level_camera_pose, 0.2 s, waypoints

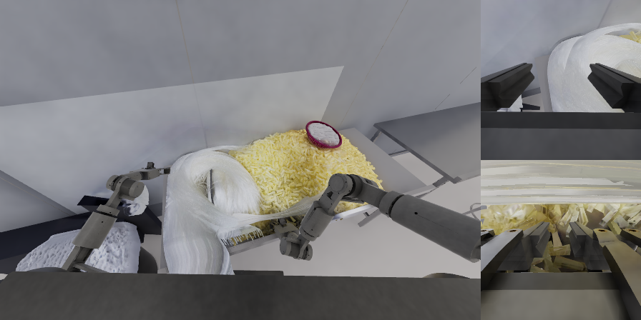R 204 946 378, -11 76 64, 98 -1 18, 29. L -456 732 595, 2 68 74, 100 -1 -1, 74. Base. Camera 989, 0 74 67, 100 0 0
R551736344489576564598499518029 L386683399502568574600499499074 B500500500

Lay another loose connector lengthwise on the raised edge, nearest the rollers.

R550737345485575565597497525031 L386683399501568574600499499074
